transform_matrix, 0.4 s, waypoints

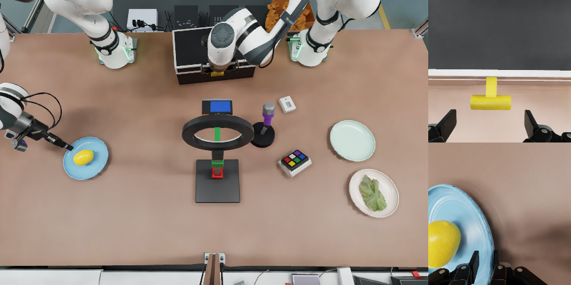R 522 -662 33, 26 46 -85, -41 -74 -52, 23. L 203 27 145, -36 -3 -93, -10 99 1, 88. Camera 820 19 943, -33 -1 -94, 0 100 -1
right matrix: 0.874 -0.412 0.258 0.522 -0.486 -0.745 0.457 -0.662 0.003 -0.525 -0.851 0.033; gripper: 0.023
left matrix: -0.928 -0.101 -0.358 0.203 -0.097 0.995 -0.029 0.027 0.359 0.008 -0.933 0.145; gripper: 0.088

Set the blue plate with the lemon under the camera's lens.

right matrix: 0.874 -0.417 0.250 0.525 -0.486 -0.758 0.434 -0.668 0.009 -0.501 -0.865 0.022
